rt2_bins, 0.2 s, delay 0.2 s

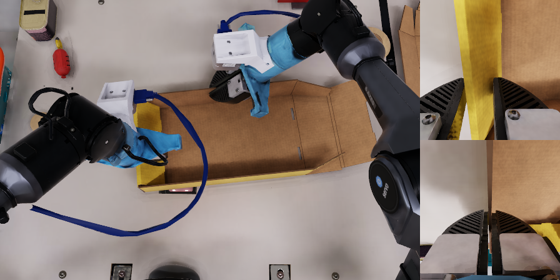R 394 -38 203, -9 62 -78, -99 -11 3, 2. L 270 93 199, 10 -10 -99, 7 -99 11, 27. Camera 122 -29 834, 27 1 -96, 0 -100 -1

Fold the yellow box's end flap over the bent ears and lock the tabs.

0 127 128 127 127 128 128 176 128 132 127 129 128 129 237
